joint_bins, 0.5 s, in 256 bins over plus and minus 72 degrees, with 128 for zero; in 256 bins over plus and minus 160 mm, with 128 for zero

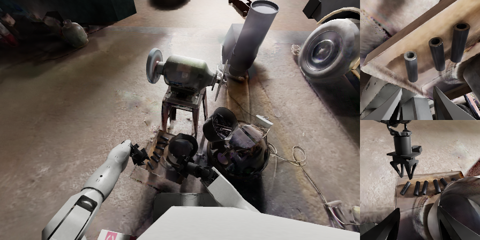R joints 15 -17 36 94 8 -8 25, 332 95 227, 38 78 -49, 90 -44 0, 47. L joints 5 30 -27 -57 112 54 -43, 373 297 52, -18 -38 -91, 60 -77 21, 39. Torso joints -376. Base. Camera 161 59 1055, 47 2 -88, 2 -100 -1

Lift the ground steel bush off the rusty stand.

128 128 128 128 128 128 128 132 128 128 128 128 128 128 128 109 124 128 128 128
